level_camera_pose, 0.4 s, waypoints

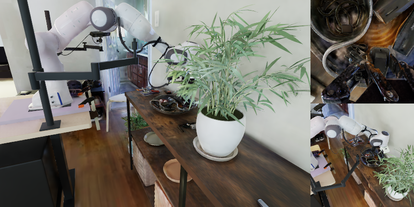R 181 379 981, -3 100 0, 46 1 89, 36. Camera 423, 0 36 93, 100 0 0
R545595495497600500546501589036

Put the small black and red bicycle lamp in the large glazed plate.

R545597495497600500546501589000
